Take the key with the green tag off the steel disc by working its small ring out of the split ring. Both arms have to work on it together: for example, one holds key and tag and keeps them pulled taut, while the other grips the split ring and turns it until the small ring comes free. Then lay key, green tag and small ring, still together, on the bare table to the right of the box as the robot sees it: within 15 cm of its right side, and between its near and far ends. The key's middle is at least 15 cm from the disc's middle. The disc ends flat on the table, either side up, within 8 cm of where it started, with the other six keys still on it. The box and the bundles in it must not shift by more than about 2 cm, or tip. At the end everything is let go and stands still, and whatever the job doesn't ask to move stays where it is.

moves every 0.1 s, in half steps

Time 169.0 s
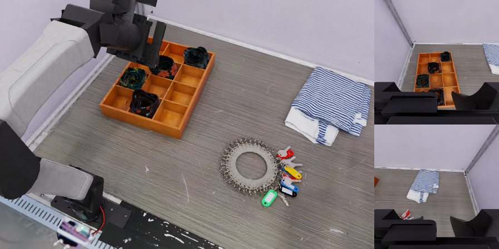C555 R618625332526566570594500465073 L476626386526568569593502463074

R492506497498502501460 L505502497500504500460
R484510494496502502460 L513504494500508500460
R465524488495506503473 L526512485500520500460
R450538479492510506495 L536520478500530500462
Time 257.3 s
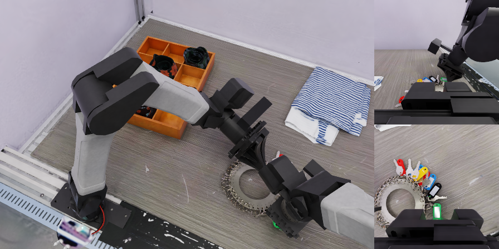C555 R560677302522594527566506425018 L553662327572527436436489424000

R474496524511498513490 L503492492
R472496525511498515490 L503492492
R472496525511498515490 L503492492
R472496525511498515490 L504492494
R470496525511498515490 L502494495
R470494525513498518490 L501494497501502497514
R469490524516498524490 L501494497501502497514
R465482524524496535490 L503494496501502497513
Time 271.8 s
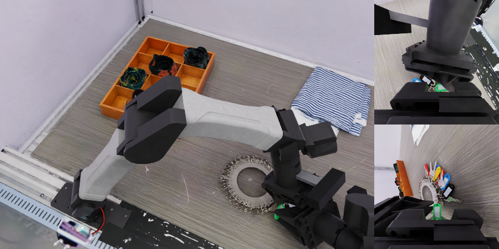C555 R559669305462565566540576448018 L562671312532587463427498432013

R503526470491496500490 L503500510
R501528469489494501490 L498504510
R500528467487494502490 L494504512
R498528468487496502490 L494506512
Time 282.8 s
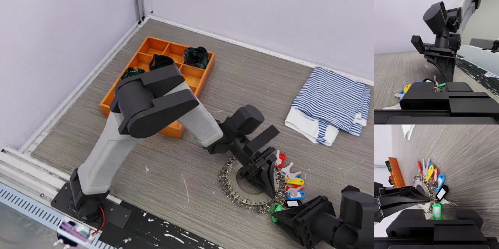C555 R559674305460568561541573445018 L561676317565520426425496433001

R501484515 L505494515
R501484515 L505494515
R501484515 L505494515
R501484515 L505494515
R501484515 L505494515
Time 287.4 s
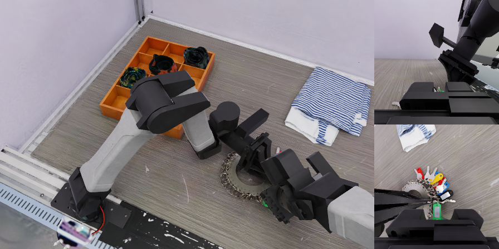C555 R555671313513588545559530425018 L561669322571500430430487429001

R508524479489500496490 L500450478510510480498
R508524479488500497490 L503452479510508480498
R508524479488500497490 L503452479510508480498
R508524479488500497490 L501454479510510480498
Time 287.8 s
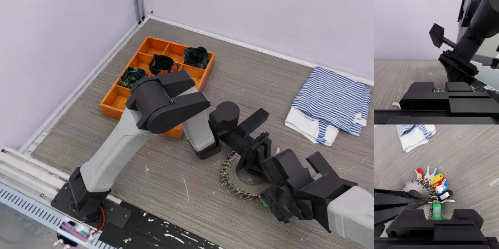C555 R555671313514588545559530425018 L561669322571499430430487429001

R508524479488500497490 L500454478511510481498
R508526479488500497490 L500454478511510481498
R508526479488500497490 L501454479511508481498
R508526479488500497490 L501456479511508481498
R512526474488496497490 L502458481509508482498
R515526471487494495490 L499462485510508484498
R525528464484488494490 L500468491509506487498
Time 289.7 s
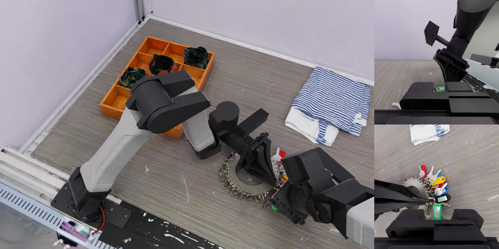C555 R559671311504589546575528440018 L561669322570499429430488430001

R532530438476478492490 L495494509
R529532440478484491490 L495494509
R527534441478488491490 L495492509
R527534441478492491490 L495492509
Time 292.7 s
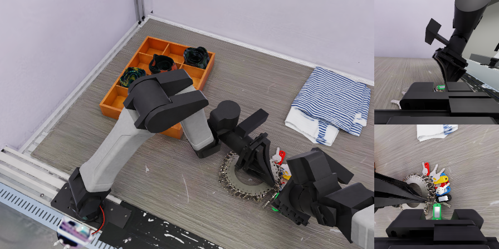C555 R559671310499588547580529448018 L560669322570501429430485430001

R517532456477500489490 L508454507507498486498
R517530456478500491490 L508454507507498486498
R515530457478500491490 L508452507508498485498
R515530457478500491490 L510452506508498485498
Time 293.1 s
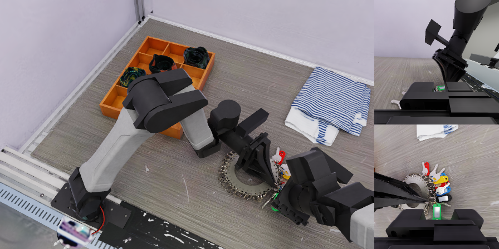C555 R559671311499588547580529448018 L560669322570501429430485430001

R513530458478500491490 L510452506508498485498
R515530457478500491490 L509454505508498485498
R516530459478500491490 L510454506507498483498
R518530458478500491490 L510454506507498483498
R516530459478500491490 L510454506507498483498
R515530457478500491490 L510454506507498483498
R515530457478500491490 L510454506507498483498
R515528457478500491490 L510454506507498483498
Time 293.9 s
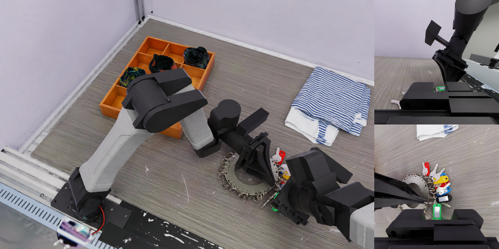C555 R559671311498588547580529448018 L560669322570501429430484430001

R515528457478500491490 L510454506509498482498
R517530456478500491490 L509456505507498483498
R517530456478500491490 L509458505508498485498
R519530456475500490490 L509460505508498485498
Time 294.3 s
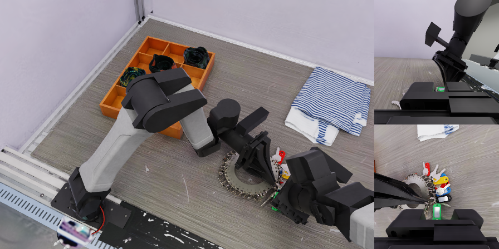C555 R558671311498588547580529448018 L560668323570501429430485430001

R518530454475500490490 L509462505508498485498
R518530454475500490490 L509464505508498485498
R517532452475500490490 L509466505508498485498
R517532452475500490490 L509466505508498485498
R518530454475500490490 L509468505509498487498
R520528453475500490490 L508470503509498487498
R521524452477500489490 L508476503508500489498
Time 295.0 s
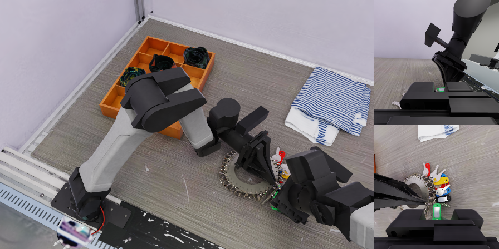C555 R558671311498588547580530448018 L560667323570501429430485430001

R522522449477500489490 L506482504510500493498
R524520449477500489490 L506488504509500496498
R526516448477500489490 L505494502508500498498
R527516449477500489490 L505500502508498498498
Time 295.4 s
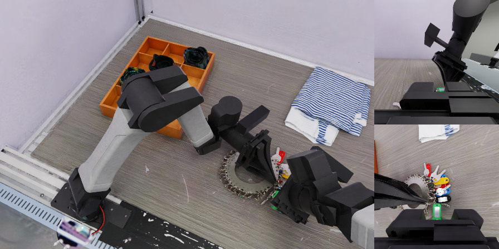C555 R558670311498588548580530448018 L560667323570502429430487430001

R527514449479500488490 L504506503507498501498
R526512452479500488490 L503512501506498504498
R523510456480500490490 L502516499505498506498
R523508460480500490490 L504520498506498508498
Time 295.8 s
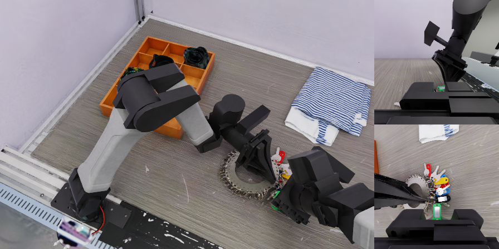C555 R559670311498588548580530448018 L559667323570505429430488430001

R522506463482500491490 L504524498504498509498
R520504468484502490490 L504526498505498511498
R518500472487502491490 L504528498503498512499
R514498478488502493490 L504530498504498513499
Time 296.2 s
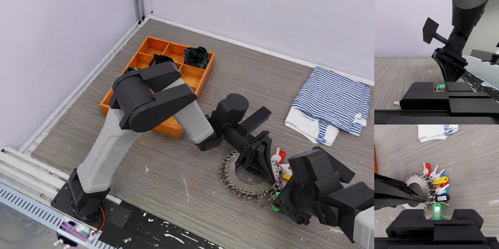C555 R559669310498588547580529448018 L559668323570508429430489430001

R512496483490502494490 L504532498502496514499
R509494487493502495490 L504536498502496514498
R507492492493502495490 L503538496503496516499
R506490495496502495490 L503536496502496514499
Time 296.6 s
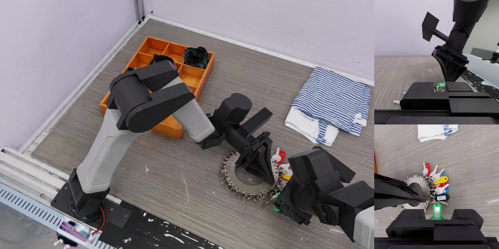C555 R559669310498589546580529448018 L559669323569511429430489430001

R504490498496502495490 L503536496501496515499
R504492498 L503534496500496513499
R503492496 L503532496500496513499
R504492498 L503530496500496513499
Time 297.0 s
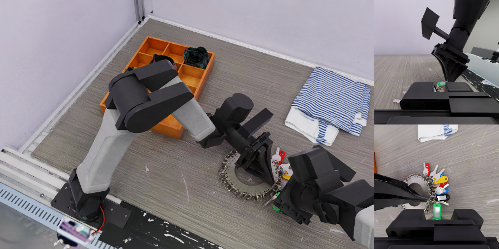C555 R559669310498589546580528448018 L559669323569512429430488430001

R504492498 L503530496499496512499
R505494497 L503530496499496512499
R505494497 L503530496499496512499
R504494498 L503530496499496512499
R504494498 L503530496499496512499
R504494498 L503530496499496512499
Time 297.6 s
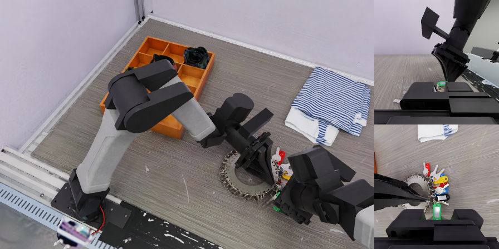C555 R559669310498589546580528448018 L559669323569512429430489430001

R504494498 L503530496499496512499
R504494498 L503528496499496512499
R504494500 L500526500498496510499
R504492503 L499524503497496508499
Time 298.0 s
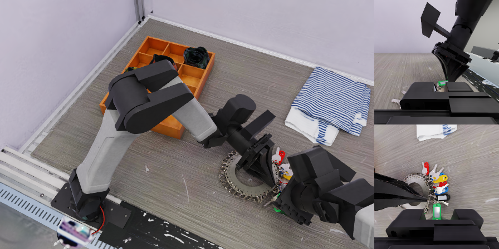C555 R559669309499590544581527447018 L559670322569514429430487430001

R502492504 L499522503497496508499
R502492504 L499522503497496508499
R502492504 L499522503497496508499
R504492503 L499522503499496507499
R504492503 L499522503499496507499
R504492503 L499520503498496505499
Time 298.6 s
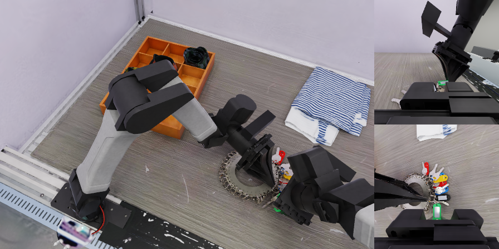C555 R559669309499590544581527447018 L560670322569514429430487429001

R502492504 L498520501498496505499
R502492504 L498520501498496505499
R504494503 L499520503498496505499
R504494503 L498520501498496505499
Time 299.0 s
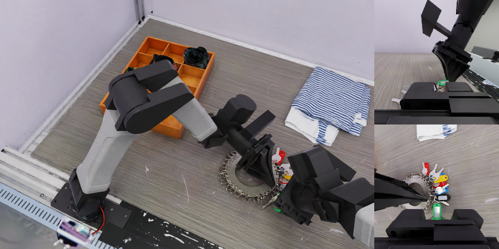C555 R559668309499590544581527447018 L560670322569514429430487429001

R504494503 L498520501498496505499
R504494503 L498520501498496505499
R504494503 L498520501498498505499
R502494504 L496520502498498505499
R502496504 L496518502498498505499
R502496504 L496520502498498505499
R502496504 L496520502498498505499
R500496504 L496520502499498507499
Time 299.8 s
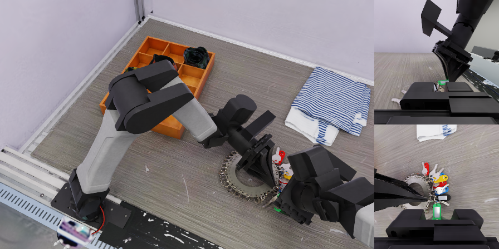C555 R559668309500590544581526447018 L560670322569514429430487429001

R499494507 L498522501500498509499
R496490511504502500490 L497522499503498510499
R492488515 L497524499504498513499
R489484519506500504490 L496524497507496514499
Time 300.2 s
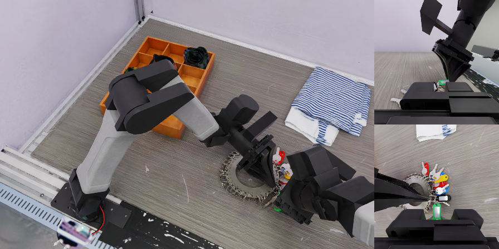C555 R559668309500590543581525447018 L560671322568517429430487430001

R486482522509500505490 L495522498508496516499
R483480524509500505490 L495522498510496515499
R481478529512500506490 L494524496508496516499
R478478533512500507490 L494524496510496515499
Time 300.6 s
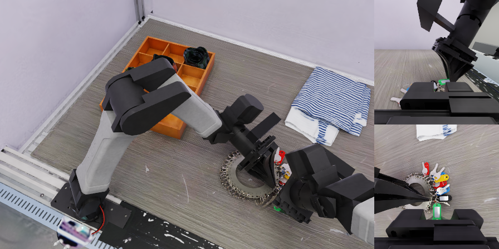C555 R559668310501590543581524447018 L560671322568522430431487429001

R475478536513500509490 L494524496510496515499
R472476540515500508490 L493524495510498515499
R468472544516500510490 L493522495510498515499
R468470544517500512490 L492522493507498514499
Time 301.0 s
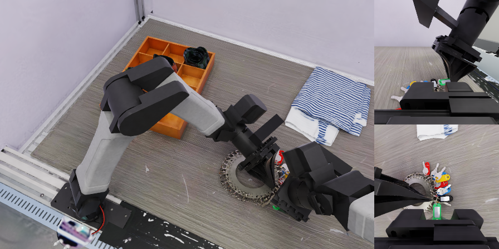C555 R558668310501591542581524447018 L560672322567527431431487428001

R470470543517500512490 L492520493507498514499
R472472540517500512490 L494518492505498511499
R472472538519500511490 L494516492503500510499
R472472538519500511490 L494516492502500508499
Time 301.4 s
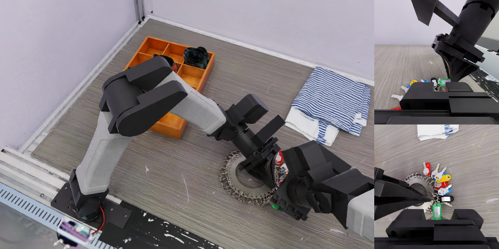C555 R558668311501591542581523447018 L560673322566530432432487428001

R472472538519500511490 L496516491502500508499
R474472539517500512490 L496516491501498506499
R474472539517500512490 L496514491501498506499
R474472539517500512490 L496514491501498506499
R474472539517500512490 L496514491501498506499
R474472539519500511490 L496514491501498506499
R474472539519500511490 L496514491501498506499
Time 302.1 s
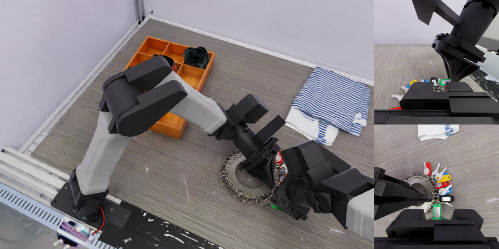C555 R558668311501591542581524447018 L560673322566531432432487428001

R475474536517500512490 L496516491501498506499
R475474536517500512490 L496516491
R475474536517500512490 L495514494
R475474536517500512490 L493514495
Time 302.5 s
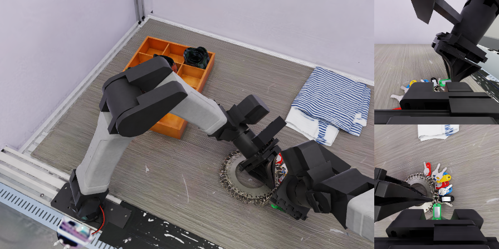C555 R558668311501591542581524447018 L560673322566532432432488428001

R475474536517500512490 L493512495
R477474535517500512490 L493512495
R478476533516500510490 L493514495
R481480529515500508490 L493514495
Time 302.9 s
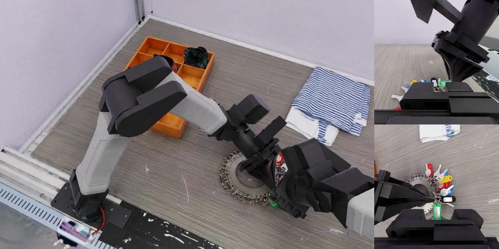C555 R557667312500590543581525446018 L560673322566532432432488428001

R482482527513498509490 L492516493
R482482527512498507490 L492514493
R482482527512498507490 L492514493
R482482527512498507490 L492514493
R482482527512498507490 L492516493
R483482526512498507490 L492516493
R483484526512498507490 L492516493
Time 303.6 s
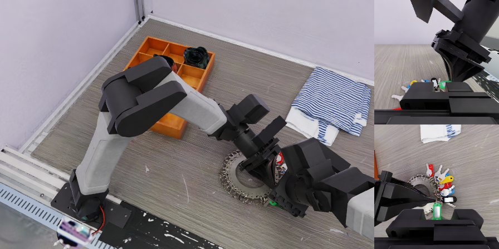C555 R556667313500590544580527447018 L560673322567532433432488427001

R486484522512498506490 L492516493
R487486519512500506490 L492516493
R487486519512498506490 L492514493
R489486519510500506490 L492514493
R490486520510500506490 L492514493
R490486520510500506490 L493514495
R490488520512500507490 L492514493501500506499
R490488520516500510490 L492514493503500510499
R490490520523500516490 L492514493507500514499
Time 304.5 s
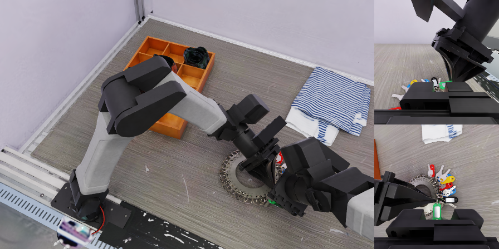C555 R556666313499589545580528447018 L560673322567533433433488427001

R490492520527500520490 L493514495510500517499
R491492518531500523490 L496512495513502518499
R491490518529500524490 L497510495516502519499
R489488519526498521490 L496510495518502520499
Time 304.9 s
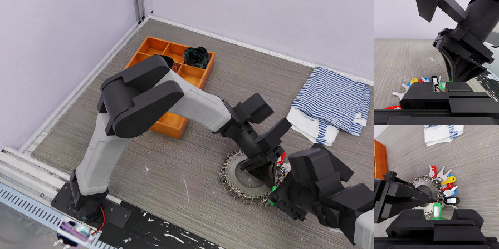C555 R556667313493585553578538450018 L560673322564542436434487426001

R487488519523498520490 L496508495518502520499
R485488520522498518490 L495508494518502520499
R487488519521498516490 L493510495518502518499
R488488517520498515490 L493508495518502518499
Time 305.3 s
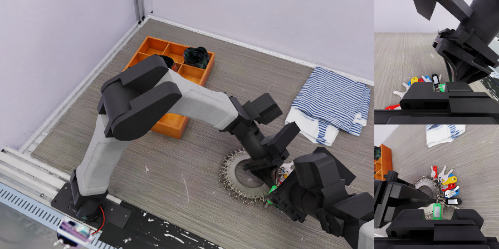C555 R556668314489582557576544452018 L560674322560553440435488425001

R488486517520498515490 L495508494518502518499
R489486519520498515490 L495506494518502518499
R489486519521498516490 L495506494518504518499
R489486519520498515490 L495506494516504515499
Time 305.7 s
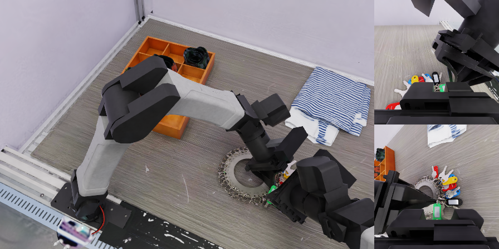C555 R555668314487579559574547453018 L560674323556563446437490423001

R488486517518498514490 L497504493512504512499
R490486516517498512490 L497506490506504508499
R490486516514498511490 L497506490503504505499
R492484515514498511490 L499504489
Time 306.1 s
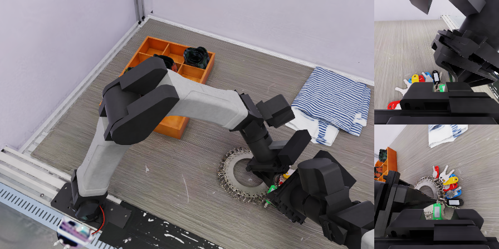C555 R555668314485578560574549454018 L559674323553567449437491423001

R492484515513500509490 L501504488
R492484515515500508490 L502504490
R493484517515500508490 L502504490
R494484516515500508490 L502504490
R494484516515500508490 L501504488
R494486516515500508490 L501504488
R494486516515500508490 L501504488498506501499
R493488514515500508490 L500504491498506501499
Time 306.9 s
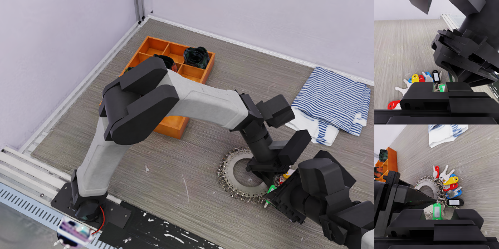C555 R555668314485578560574550454018 L559674323553568449437491423001

R494490510515500508490 L500504491498506501499
R495496504513500509490 L498504492
R498502501512500507490 L497506495
R498508496512500507490 L496506495
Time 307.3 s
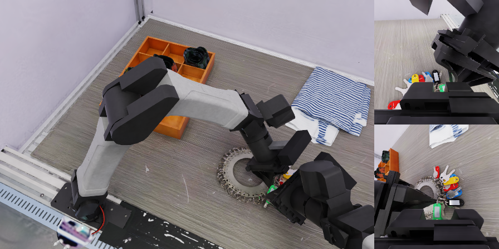C555 R555668314484576562573552455018 L559674323553568449437491423001

R499514494510500506490 L494506496498506501499
R501514493507500505490 L495506494496506502514
R502514490 L495506494496504502511
R504514489 L495504494496504500510
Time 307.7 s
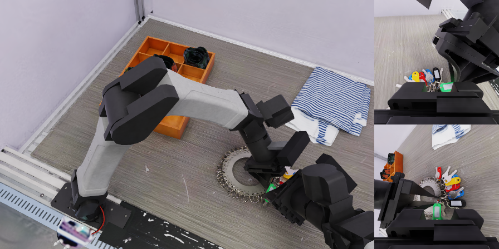C555 R554668314482573566572556458018 L558675324552571452437492422014

R508522485 L502498486491506495500
R510524484 L501498484483506488500
R513526481 L501498484476506483500
R515526480 L502498486468506475500
